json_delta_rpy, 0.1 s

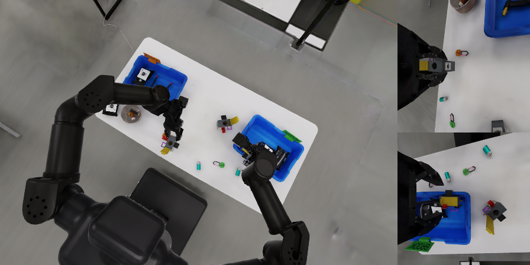R 488 -268 130, 12 -1 -99, 99 -10 12, 84. L 358 122 101, -33 -6 -94, 17 -99 0, 40. Camera 292 -82 1152, 15 9 -98, 52 -85 0

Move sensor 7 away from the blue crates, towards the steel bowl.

{"left": {"position": {"x": -2.5, "y": 0.6, "z": -1.8}, "rotation": {"roll": 0.2, "pitch": 0.0, "yaw": -2.9}, "grip": 0.00}}
